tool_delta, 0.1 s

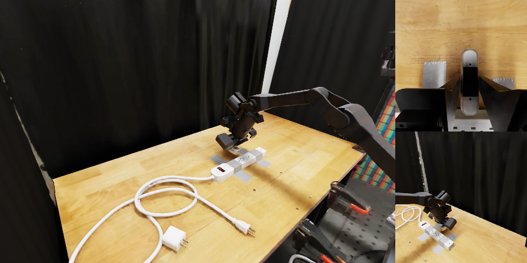R 150 422 713, -26 91 32, 77 0 64, 22. Camera 460, 2 44 90, 100 -3 0

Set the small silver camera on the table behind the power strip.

R495500511500500500478
